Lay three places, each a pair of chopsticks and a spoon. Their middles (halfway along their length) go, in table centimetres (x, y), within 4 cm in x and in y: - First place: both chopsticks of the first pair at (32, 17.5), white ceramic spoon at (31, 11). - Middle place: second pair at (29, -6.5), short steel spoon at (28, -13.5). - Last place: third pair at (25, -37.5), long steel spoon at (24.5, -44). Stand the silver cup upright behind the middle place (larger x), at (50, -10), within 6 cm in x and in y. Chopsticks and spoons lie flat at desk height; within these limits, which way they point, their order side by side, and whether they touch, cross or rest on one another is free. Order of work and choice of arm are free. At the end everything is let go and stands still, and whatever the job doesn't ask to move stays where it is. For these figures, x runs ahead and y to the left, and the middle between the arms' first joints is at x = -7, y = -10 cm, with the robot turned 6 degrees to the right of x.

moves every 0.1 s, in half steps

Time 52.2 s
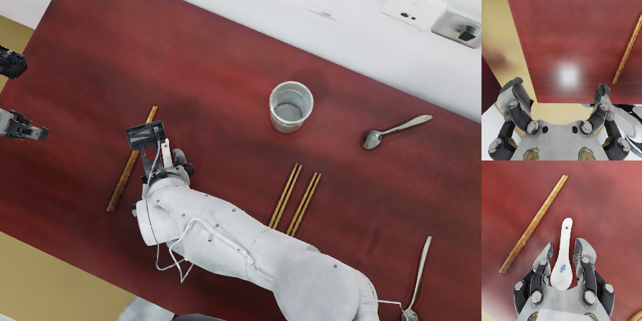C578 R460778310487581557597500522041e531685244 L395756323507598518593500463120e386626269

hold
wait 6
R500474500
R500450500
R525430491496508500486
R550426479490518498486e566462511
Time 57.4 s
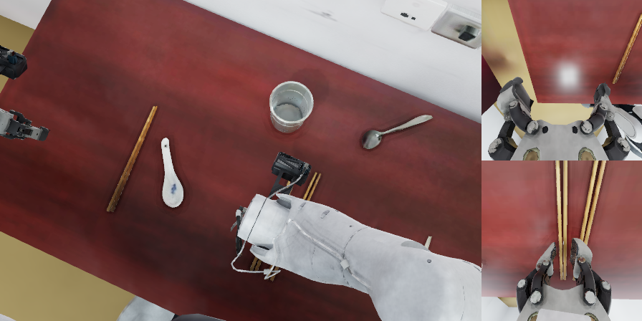C578 R518780284512597519589498455027e557659245 L395756323507598518593500463120e386626269

R498508501
R500506500501500502472
R500502500499500503472
R502502499498500501486
R502502499500500500492
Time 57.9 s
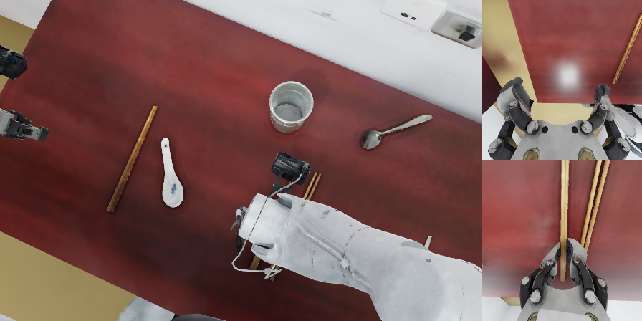C578 R518781285511598519589499455008e557660245 L395756323507598518593500463120e386626269

R502500499500500500492
R499500498500500500492
R499488498
R499476498
R500450504
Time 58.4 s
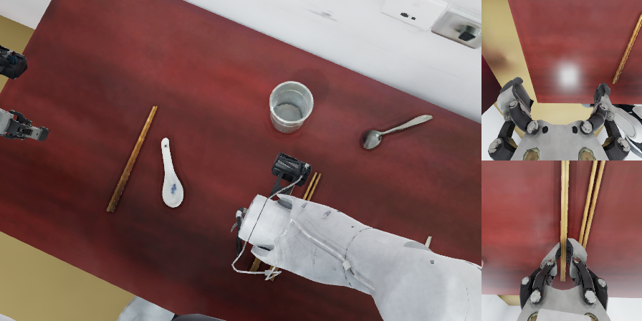C578 R518778284511598518589498455008e557658245 L395756323507598518593500463120e386626269

R501430506
R499452507
R498482505
hold
R499496503
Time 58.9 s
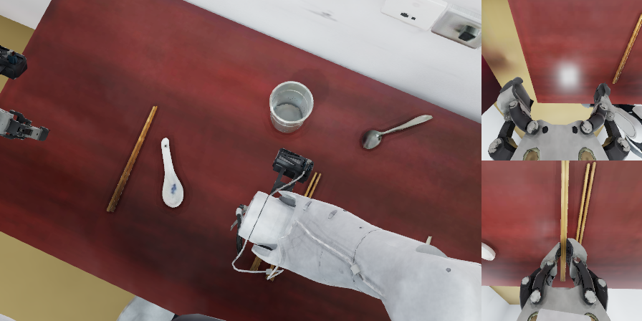C578 R518771284511598519589499455008e558652243 L395756323507598518593500463120e386626269

R500496504
R500496504
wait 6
R479496507
R458492514
R441508515
R446524512
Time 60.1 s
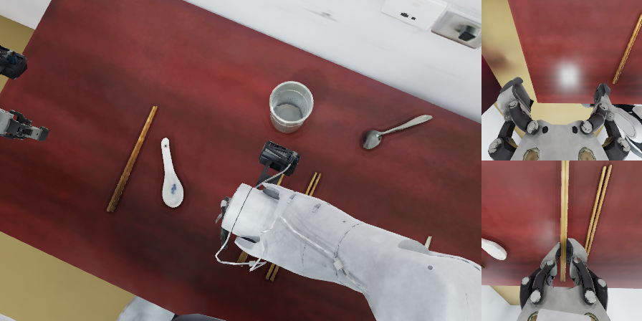C578 R511771288511597519589499455008e554654245 L395756323507598518593500463120e386626269

R456526508
R464522507
R475514502
R486518497
R493520499
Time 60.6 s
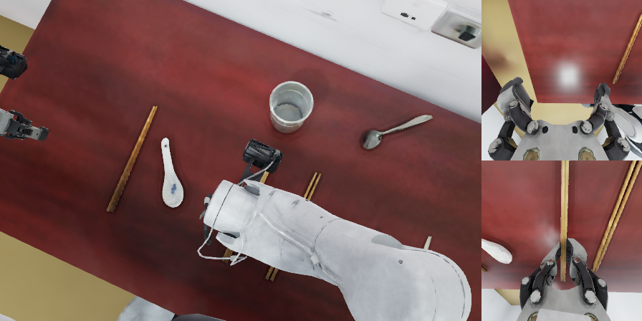C578 R505775289511598519589499455008e548659246 L395756323507598518593500463120e386626269

R495522498
R497518499
R497516497
R497516497
R495516498
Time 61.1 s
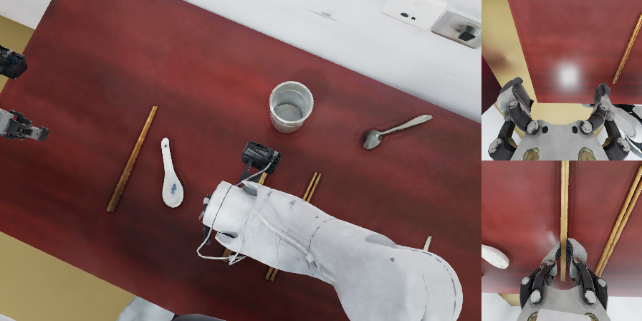C578 R504779290511598519589499455008e547662247 L395756323507598518593500463120e386626269

R497514497
R497510497
R498508496499500498516
R498504496500500500516
R498504496500500500512
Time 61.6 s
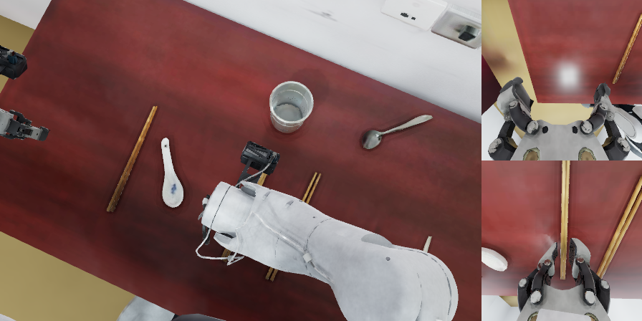C578 R504780290511597519589499455022e546663247 L395756323507598518593500463120e386626269

R498504496
hold
hold
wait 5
R504474498
R507448497
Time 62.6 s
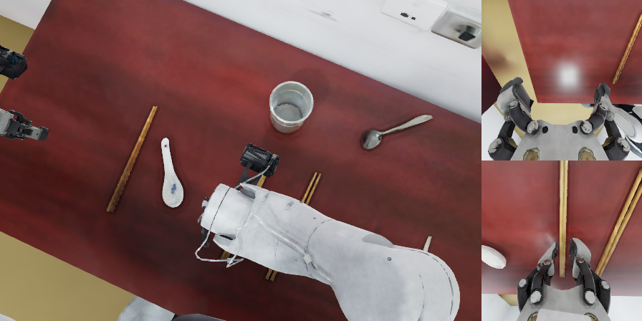C578 R504778288511598518589498455023e548661247 L395756323507598518593500463120e386626269

R536430493500502500511
R563428484500502500511
R570446481502502499506
R556464484
R546478485500502500500
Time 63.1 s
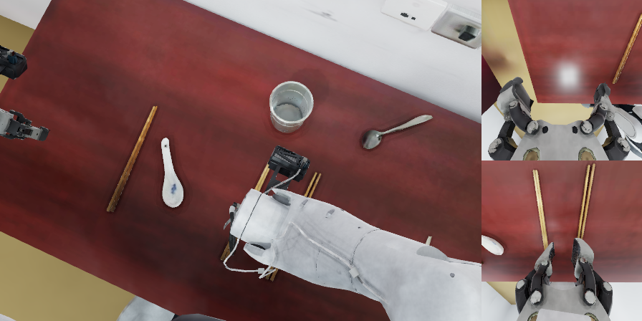C578 R517765284512598518589498454033e558648242 L395756323507598518593500463120e386626269

R538482488
R527488493e502468488
R522494495e494472492
R523496497
R520498496
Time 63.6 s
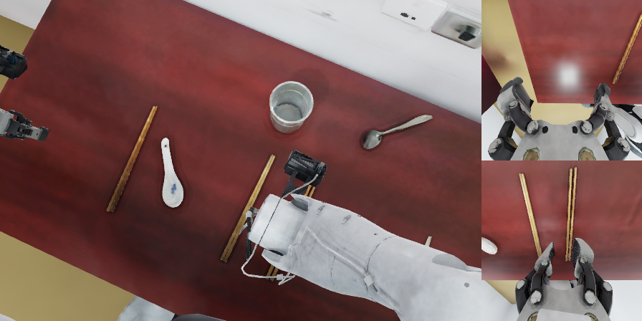C578 R523764281512598518588498453033e560643240 L395756323507598518593500463120e386626269

R516498497503502501500
R512498497
R512498497e497488497
R513498499e494486496
R513498499
